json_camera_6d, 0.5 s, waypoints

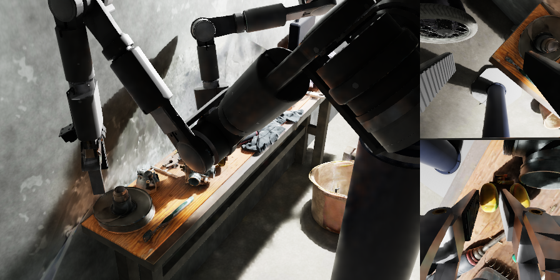R 28 42 1279, 13 94 32, -99 11 7, 24. L -208 77 899, 5 86 50, -12 -49 86, 74. Camera 774, 0 -84 -55
{"right": {"position": [0.028, 0.042, 1.279], "rotation": [-0.034, 0.326, -0.945, -0.991, 0.110, 0.074], "gripper": 0.024}, "left": {"position": [-0.208, 0.077, 0.899], "rotation": [-0.991, 0.105, -0.081, -0.122, -0.492, 0.862], "gripper": 0.074}}

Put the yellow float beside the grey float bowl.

{"right": {"position": [0.026, -0.024, 1.245], "rotation": [-0.032, 0.325, -0.945, -0.992, 0.103, 0.069], "gripper": 0.014}, "left": {"position": [-0.209, 0.077, 0.899], "rotation": [-0.991, 0.104, -0.082, -0.123, -0.491, 0.862], "gripper": 0.074}}
